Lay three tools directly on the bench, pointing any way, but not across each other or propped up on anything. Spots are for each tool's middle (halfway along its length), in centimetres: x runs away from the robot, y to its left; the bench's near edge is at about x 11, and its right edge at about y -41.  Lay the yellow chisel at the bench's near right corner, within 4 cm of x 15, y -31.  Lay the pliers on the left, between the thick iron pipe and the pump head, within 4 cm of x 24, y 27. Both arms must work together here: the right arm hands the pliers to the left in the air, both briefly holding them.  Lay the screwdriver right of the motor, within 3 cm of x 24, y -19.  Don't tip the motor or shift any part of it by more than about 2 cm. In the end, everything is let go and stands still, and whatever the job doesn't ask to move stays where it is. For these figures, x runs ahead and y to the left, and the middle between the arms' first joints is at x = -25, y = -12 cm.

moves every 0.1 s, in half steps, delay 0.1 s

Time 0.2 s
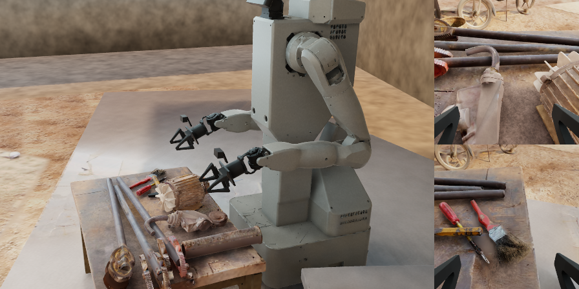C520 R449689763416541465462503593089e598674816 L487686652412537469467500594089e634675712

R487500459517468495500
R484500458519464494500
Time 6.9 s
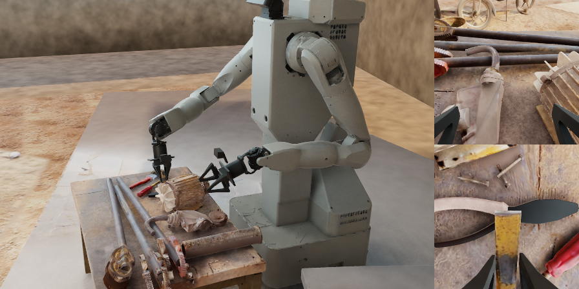C520 R444710717513595471406502465022e488655828 L487686652412537469467500594089e634675712

R528490562499492502490
R540500564500492500490e532496563
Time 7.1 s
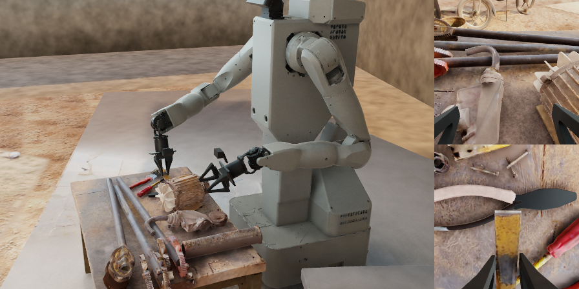C520 R445707722512595470407500463022e489653834 L487686652412537469467500594089e634675712

R545500563500492500490e537496563
R541496558499492502490
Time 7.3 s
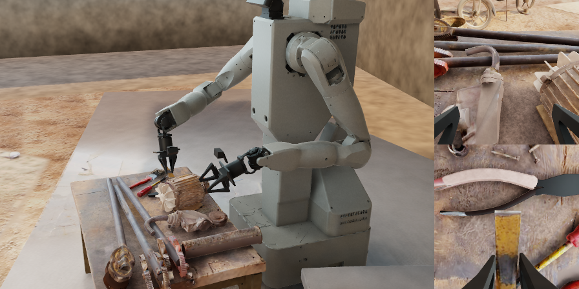C520 R449707729513595471408500461022e492652841 L487686652412537469467500594089e634675712

R542498558500492500490
R537494561500494500490
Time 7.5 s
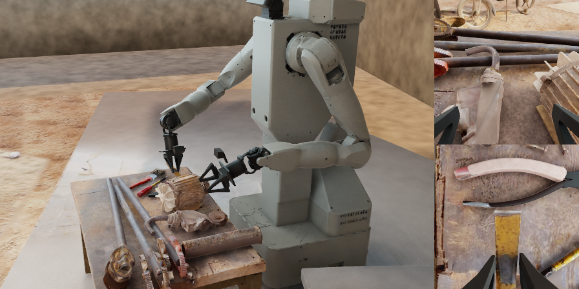C520 R454708733514595472409501458022e495652845 L487686652412537469467500594089e634675712

R532490559499494502490
R535498560499492502490
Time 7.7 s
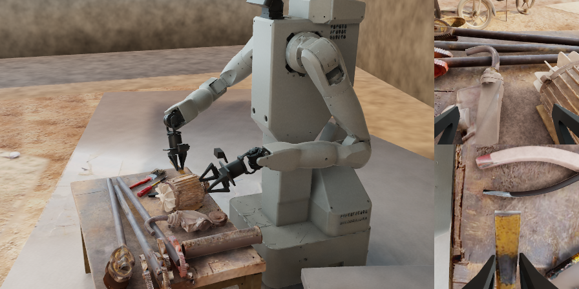C520 R459708740515595472410502456022e498650852 L487686652412537469467500594089e634675712

R536506558499492502490
R530508552499494502490
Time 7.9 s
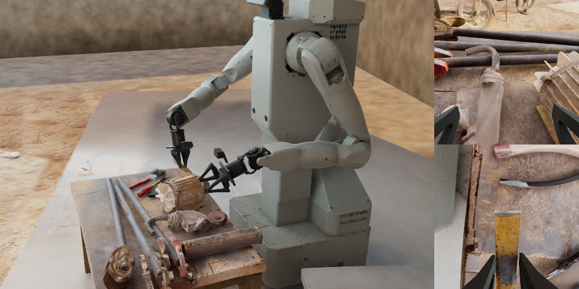C520 R462708745515595472411501454022e501647857 L487686652412537469467500594089e634675712

R520524533
R508528514500496500490
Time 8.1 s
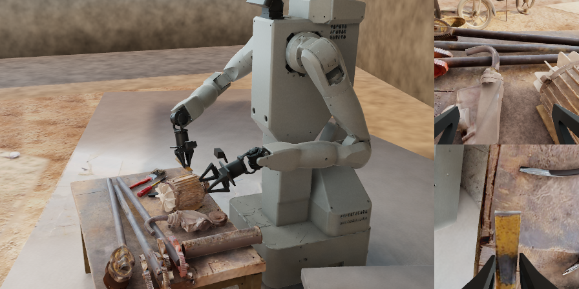C520 R466710750516595473412501452022e503646862 L487686652412537469467500594089e634675712

R501528503
R499522497
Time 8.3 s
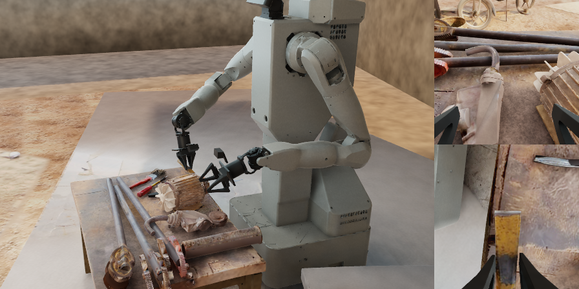C520 R467714752517595474413502451022e505646863 L487686652412537469467500594089e634675712

R496514499
R499512497
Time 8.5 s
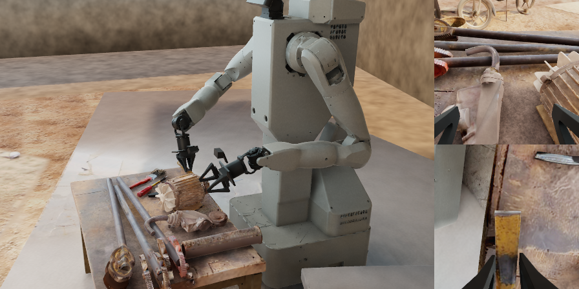C520 R466716752517595473413502451022e505646862 L487686652412537469467500594089e634675712

R497510497
R498512495
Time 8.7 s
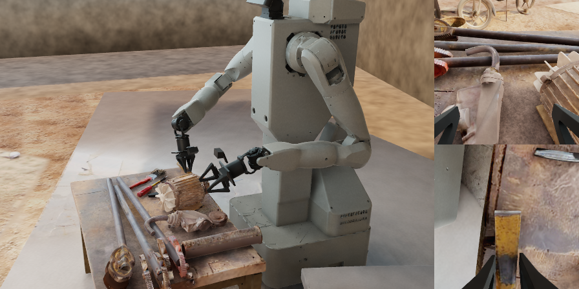C520 R466717752516595473413501451022e505647862 L487686652412537469467500594089e634675712

R498508495
R498508495
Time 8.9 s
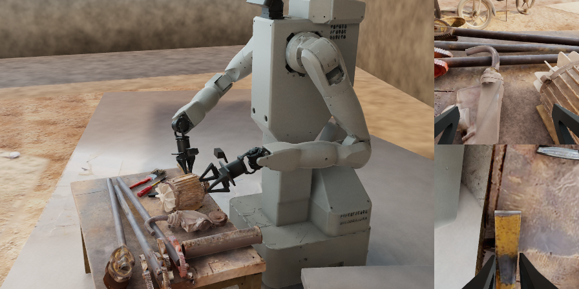C520 R466719752517595474413502451022e505647862 L487686652412537469467500594089e634675712

R497508497499496502490
R497506497
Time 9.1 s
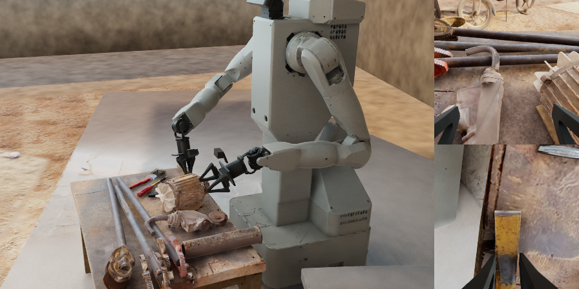C520 R466719752516595473413502451022e506647862 L487686652412537469467500594089e634675712

R496500494
R498496495
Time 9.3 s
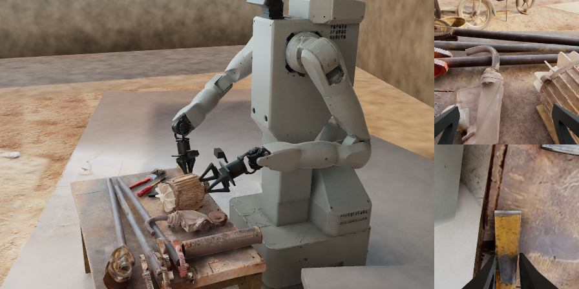C520 R466721752516595474413501450022e506648861 L487686652412537469467500594089e634675712

R498496495
R497496497
R497496497
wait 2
R499498497500500500514
R499498497500500500512
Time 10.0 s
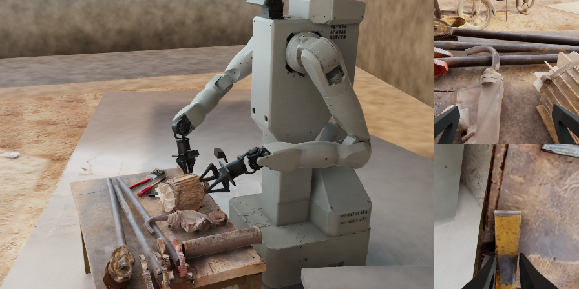C520 R467721752517595474413501450023e506648861 L487686652412537469467500594089e634675712

R499498497500500500516
R497498501500500500507
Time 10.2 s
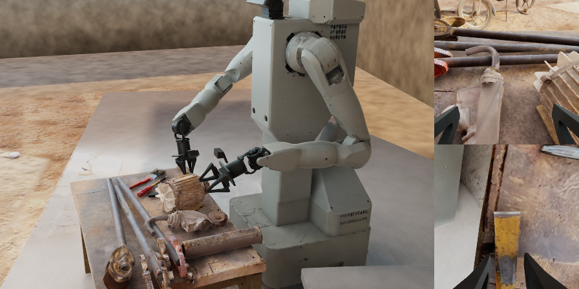C520 R467720752517595474413501450033e506648861 L487686652412537469467500594089e634675712

R497474501499498502500
R499450502499494502500
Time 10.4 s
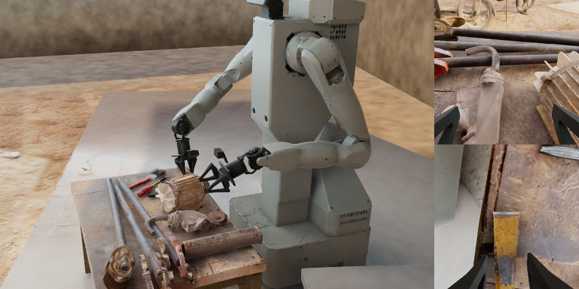C520 R467720752517595473414501450037e505648861 L487686652412537469467500594089e634675712

R495434492502482507500
R484432486502474511500
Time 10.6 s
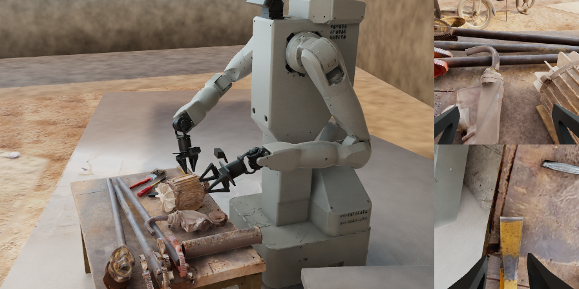C520 R468715751517595474416501446037e504646862 L487686652412537469467500594089e634675712

R481452472501466513505
R485478465502464511505
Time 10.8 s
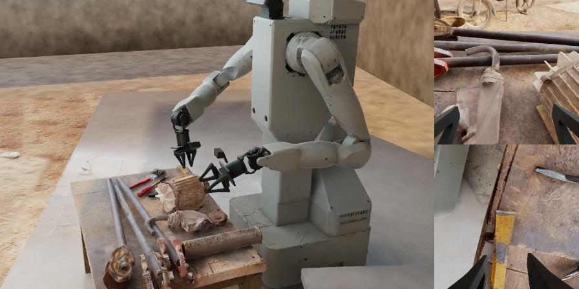C520 R466709750516596477422498438038e501644861 L487686652412537469467500594089e634675712

R487498459503464510506
R488502457501464509500
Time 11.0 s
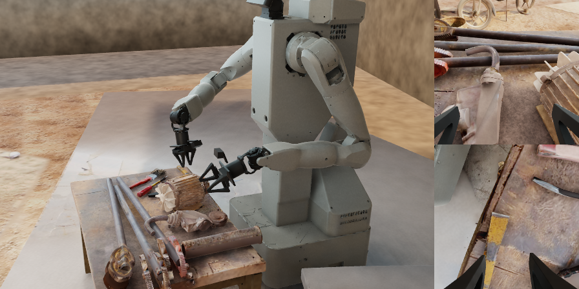C520 R465707747515597480431496428042e497644858 L487686652412537469467500594089e634675712

R484500458500464511506
R485500460502464511500
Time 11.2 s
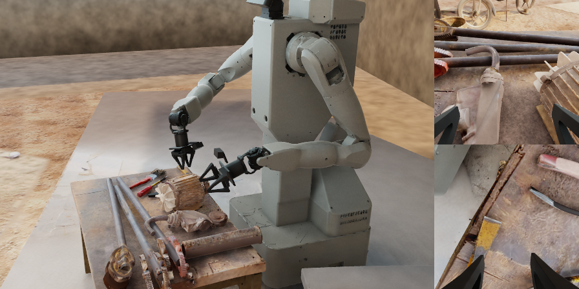C520 R464708743514597482441494420044e494645853 L487686652412537469467500594089e634675712

R485500460502464511505
R486500458502464511500
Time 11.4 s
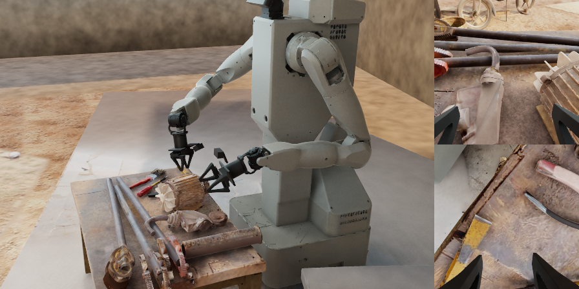C520 R463708739513598485452492413047e492646849 L487686652412537469467500594089e634675712

R486500458502464511505
R486500458502464511500
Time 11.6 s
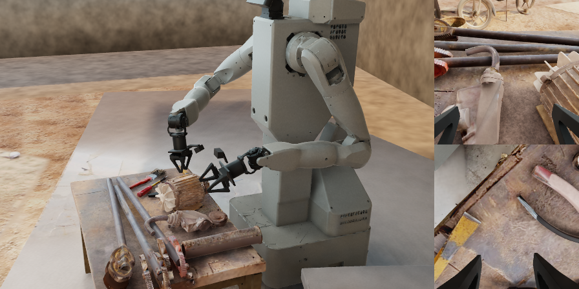C520 R462708735511599487464491407049e489647845 L487686652412537469467500594089e634675712

R487502459502464511506
R487502459502464511500
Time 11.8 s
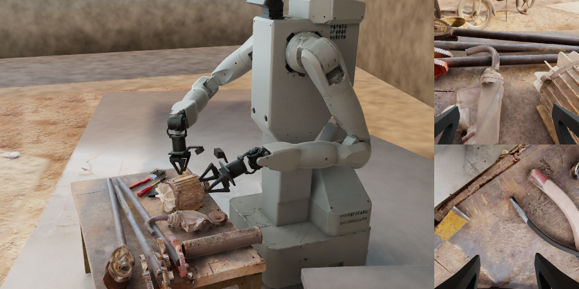C520 R461709732508599489477491403052e487647841 L487686652412537469467500594089e634675712

R487502459503464510506
R485500460505464510500
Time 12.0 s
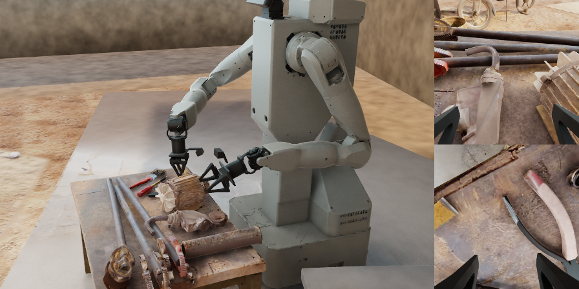C520 R460709728506599491490491401055e485647837 L487686652412537469467500594089e634675712

R483500460504464512505
R486500458502464511500
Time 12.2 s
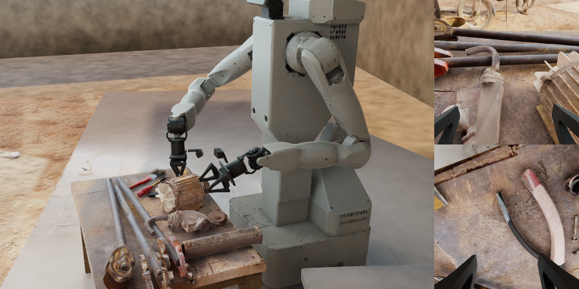C520 R459710724503600493504493400058e482647833 L487686652412537469467500594089e634675712

R487502459502464511505
R488502464503466510500
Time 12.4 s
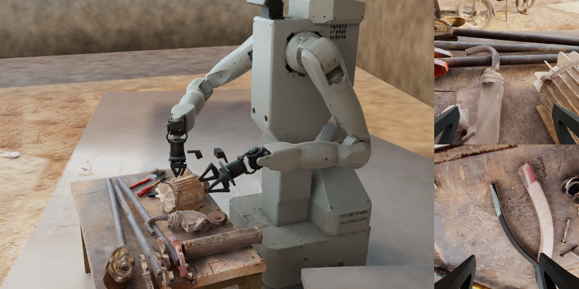C520 R458710722501600494514494401060e481647830 L487686652412537469467500594089e634675712

R493500474500478506500
R491500478500484506500
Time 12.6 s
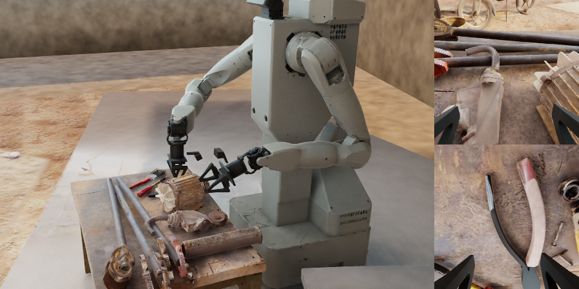C520 R457710717498600495528496404062e479646826 L487686652412537469467500594089e634675712

R492502482502482505500e484488481
R493504485502482505500e484488481
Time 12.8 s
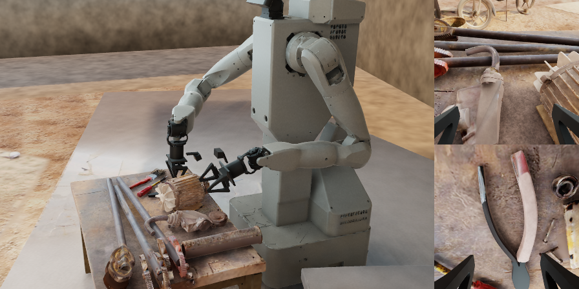C520 R456710715496600495533496406062e478646824 L487686652412537469467500594089e634675712

R491498479500484506500
R492496488500492504500
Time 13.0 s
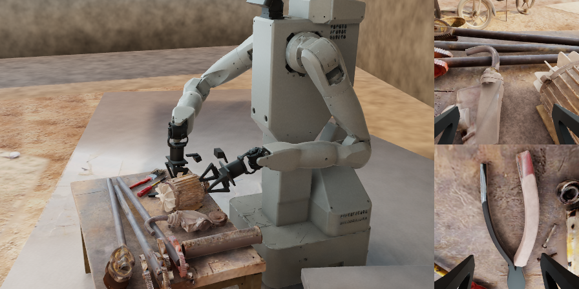C520 R456711715496600496538498408062e477645823 L487686652412537469467500594089e634675712

R495500490501492503506
R498504489501488503506
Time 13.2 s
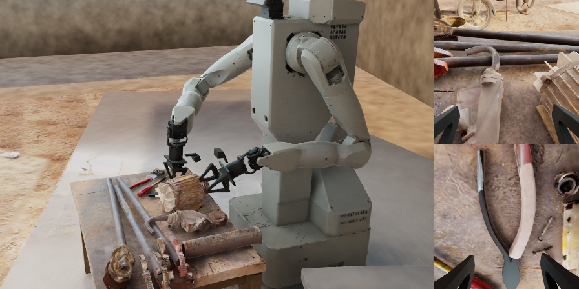C520 R455710713494600495542498409063e476645822 L487686652412537469467500594089e634675712

R497504486502486505500
R497502490501490503500
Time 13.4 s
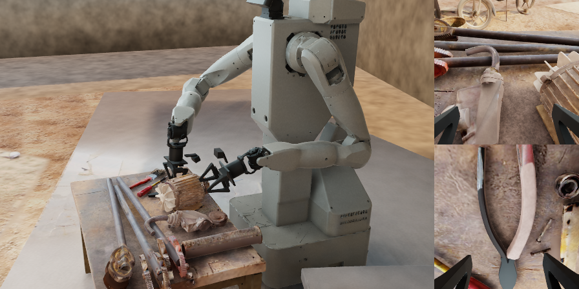C520 R455711712493600495545499411067e476644821 L487686652412537469467500594089e634675712

R498500495
hold
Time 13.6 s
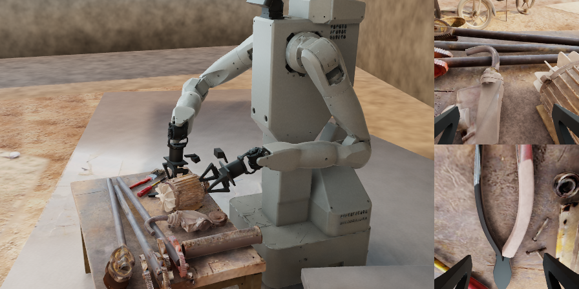C520 R454710710492600495549499413067e475644820 L487686652412537469467500594089e634675712

R497502503
R497502503
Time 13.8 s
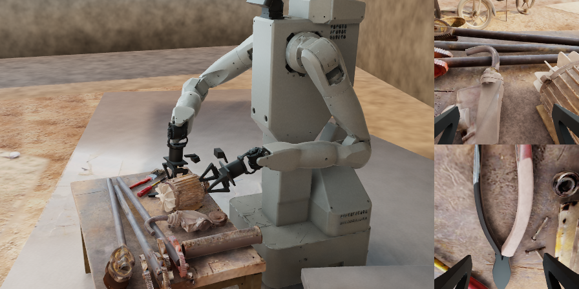C520 R454710710492600495549499413067e475644820 L487686652412537469467500594089e634675712

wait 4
R499520502502502501494
R499534504502502501494
R500540504
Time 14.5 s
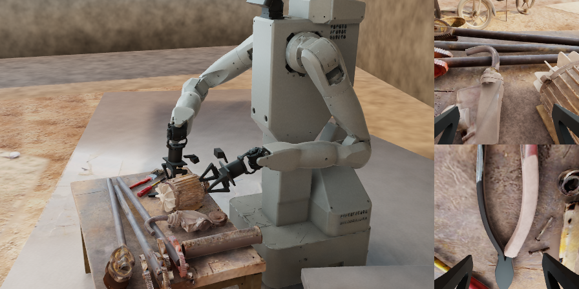C520 R453712711491600496549500413064e475644819 L487686652412537469467500594089e634675712

R506530502
R508528503
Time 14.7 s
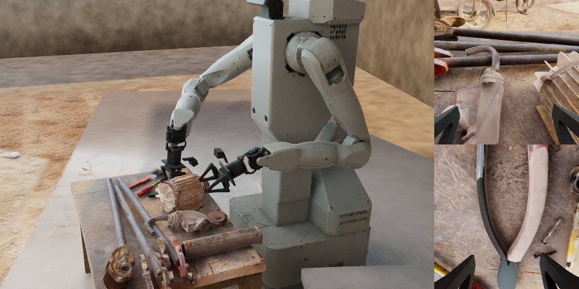C520 R452715711491599496548501412061e475645819 L487686652412537469467500594089e634675712

R508524501
R507520498e497498497
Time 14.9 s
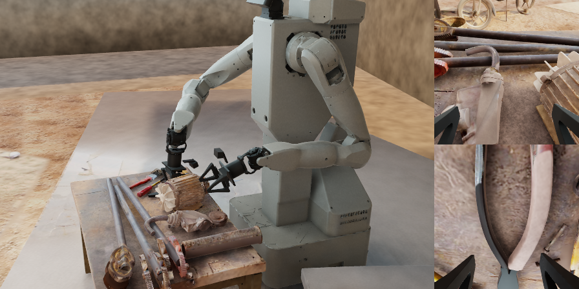C520 R452717711491599496548501412061e476645819 L487686652412537469467500594089e634675712

R507520498e495496496
R503518499
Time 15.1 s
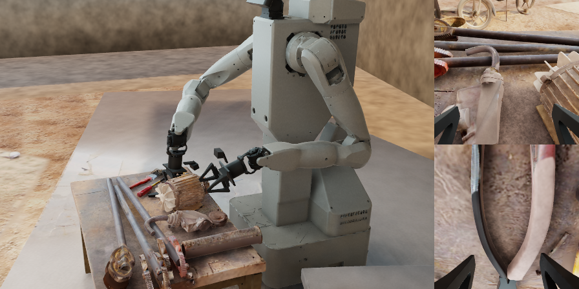C520 R454720712492600496549501413061e476646819 L487686652412537469467500594089e634675712

R495510496
R496502494
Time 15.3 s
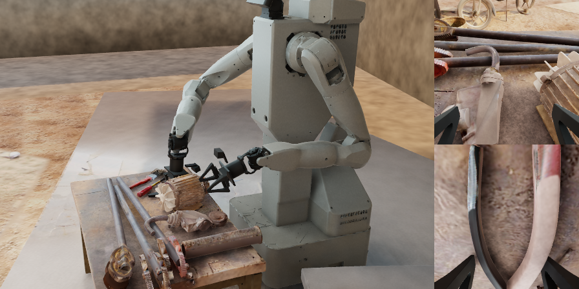C520 R455722712492600497549501413061e476646819 L487686652412537469467500594089e634675712

R498502495497502501460
R497500497498502499460
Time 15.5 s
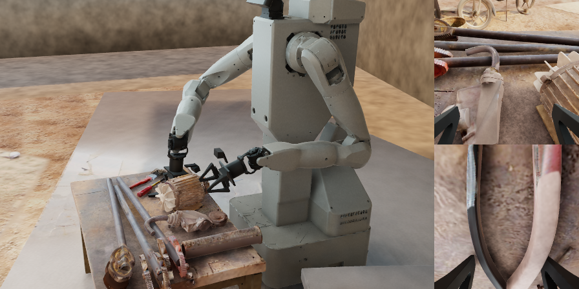C520 R454722712492600497549501413061e476646819 L487686652412537469467500594089e634675712

R498502499500500500460
R497502501500500500460
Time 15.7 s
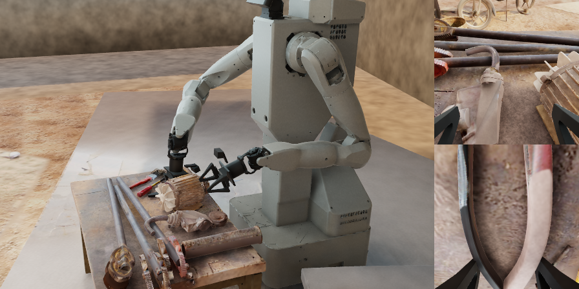C520 R454722711492600496549500413050e476646818 L487686652412537469467500594089e634675712

R498500499500502500460e492492499
R498502499e492492499
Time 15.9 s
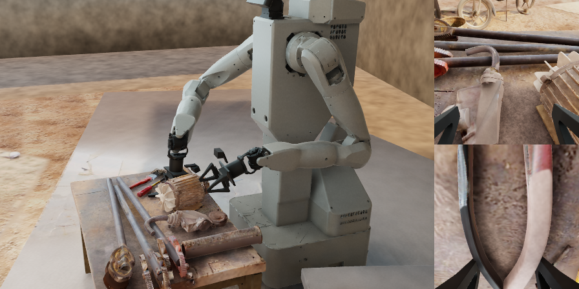C520 R454722711492600496549500413050e476646818 L487686652412537469467500594089e634675712

R496500499
hold
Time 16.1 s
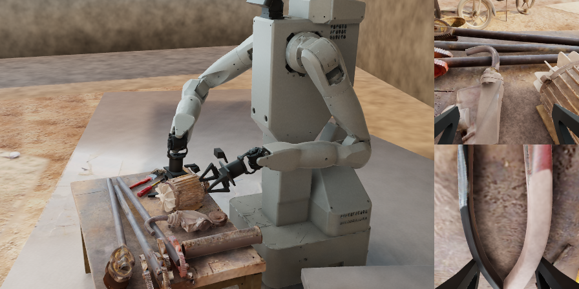C520 R454722711492600496548500413050e475645818 L487686652412537469467500594089e634675712

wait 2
R499486502 L498486499494506504500
R499470502 L498472499486510508500
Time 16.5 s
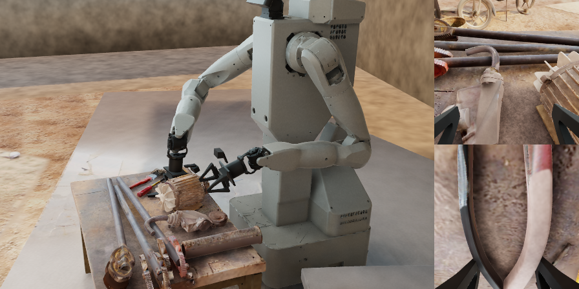C520 R454722711492600496548500412050e475645818 L487686652412536470467500595089e634675711

R501444498492500497490 L500456496479518511500
R498420493485500494490 L500444496474524514500
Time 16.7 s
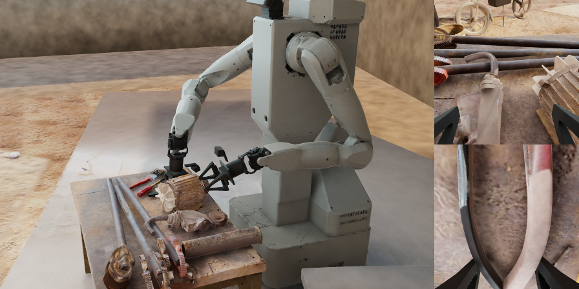C520 R455721712493600497548500412050e475644819 L486683652409532472471503596089e636675708

R489414490475502493490 L497442497469526514500
R486422493469502491490 L496450500468524516500
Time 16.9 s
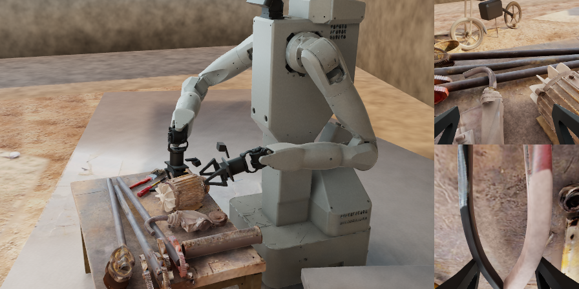C520 R456716712495600493548496412050e474643821 L486679652407527476478508597089e638675703

R494436498469502486490 L493464512471524515500
R501444503470502484490 L492474521471524515500
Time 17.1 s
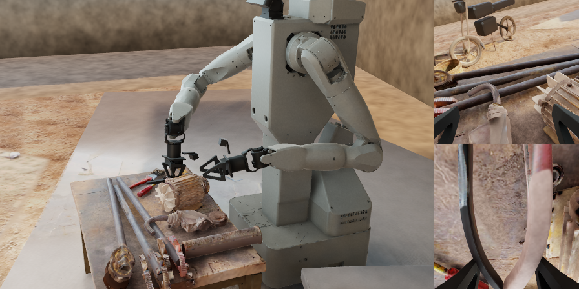C520 R454706710499598479546482413050e474640827 L485672652403516483486521597089e641673695

R501446498469502486490 L488482527471526515500
R503448499469500486490 L485490529472526513500
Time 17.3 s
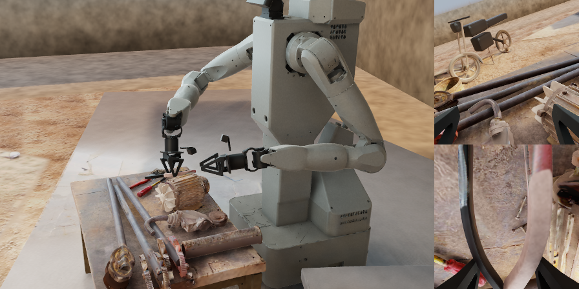C520 R452701709503595469544471415050e475638832 L484668655401508490493530595089e643672690

R506452500470500484490 L483496530472524513500
R504454500470502484490 L481492534470524517500
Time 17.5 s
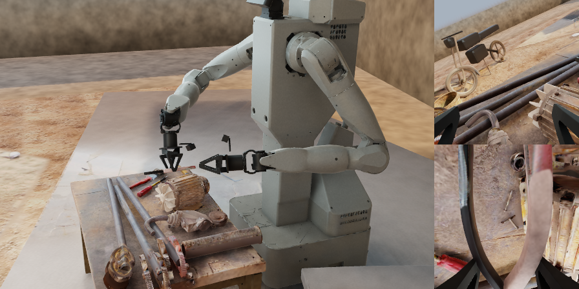C520 R453697709507591459542460419050e476637836 L483668658400504498500538592089e643671685

R505456498467502486490e510482542 L480496537470526517500
R507458498468502484490e511484540 L480502535471524515500
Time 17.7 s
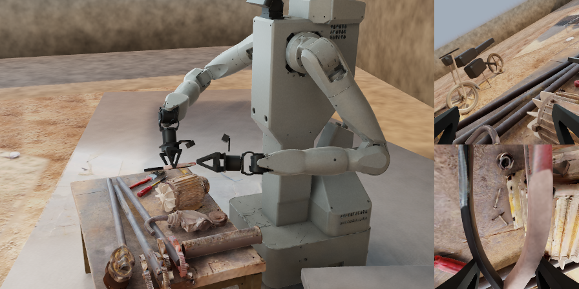C520 R453693709512586450539449423050e477637840 L481667662400497507505548588089e642671680

R500456500469502486490 L479502535471524515500
R495454496469502486490 L479500539471524515500
